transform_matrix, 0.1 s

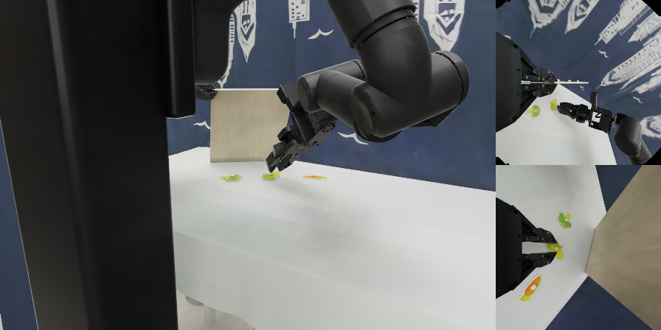R 347 -10 40, 35 62 -70, 87 -50 0, 24. L 254 141 237, 77 -53 -35, -62 -53 -57, 6. Camera -516 -463 321, 81 52 -28, 54 -84 1
right matrix: 0.350 0.867 0.355 0.347 0.606 -0.498 0.620 -0.010 0.714 -0.002 -0.700 0.040; gripper: 0.024
left matrix: -0.115 -0.622 0.775 0.254 -0.661 -0.534 -0.527 0.141 0.742 -0.572 -0.349 0.237; gripper: 0.006

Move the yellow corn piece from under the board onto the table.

right matrix: 0.350 0.867 0.355 0.350 0.606 -0.498 0.620 -0.003 0.714 -0.002 -0.700 0.037
left matrix: -0.115 -0.622 0.775 0.254 -0.661 -0.534 -0.527 0.141 0.742 -0.572 -0.350 0.236; gripper: 0.000
